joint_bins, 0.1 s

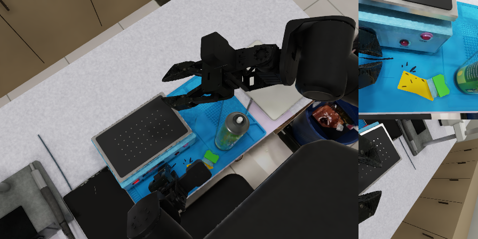R joints 4 -41 6 -144 -38 62 13, 398 -95 290, 54 61 -58, 74 -67 0, 43. L joints -21 32 -80 -120 -12 70 -15, 270 -4 29, 33 -31 -89, -94 -6 -32, 10. Camera 167 44 939, 23 -18 -96, -62 -79 0

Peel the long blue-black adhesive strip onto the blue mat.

128 128 128 128 128 128 128 115 132 141 136 115 133 119 125 33
